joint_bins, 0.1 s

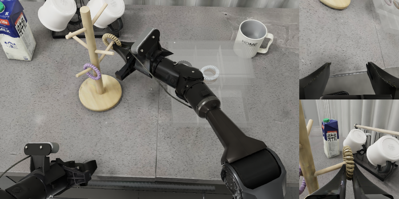R joints 23 123 -102 -70 -32 65, 514 69 166, 56 82 -9, 83 -56 0, 10. L joints -35 51 -29 -7 23 -31, 217 140 71, 61 -44 -66, -10 -87 48, 55. Camera -7 -33 793, 50 2 -87, 4 -100 0

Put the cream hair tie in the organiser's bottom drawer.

128 124 132 128 137 122 9 128 128 128 128 128 129 145
